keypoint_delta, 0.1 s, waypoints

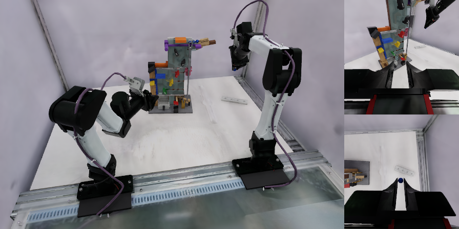R 324 493 992, 1 68 73, 99 -9 7, 16. L -87 527 782, 55 -17 82, 83 -1 -56, 36. Camera 727, 0 63 77, 100 0 0

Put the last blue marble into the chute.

R479439453518481515486483513 L501501499502499500494499504
